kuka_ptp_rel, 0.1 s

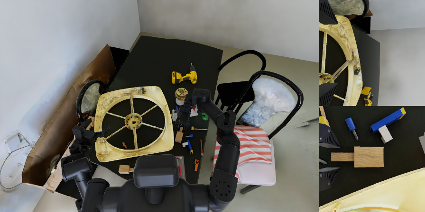R joints -84 -31 99 -49 -3 -50 82, 504 -183 39, -16 6 -99, 34 94 0, 41. L joints 4 13 34 -143 9 63 -43, 481 329 220, 92 -28 -27, -29 -96 2, 108. Camera -105 -22 1185, 57 -1 -82, -4 -100 -2

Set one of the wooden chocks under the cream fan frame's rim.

R: PTP_REL {A1 0.28, A2 0.20, A3 0.06, A4 0.34, A5 0.34, A6 -0.14, A7 -0.40}
R: GRIP(40.2)
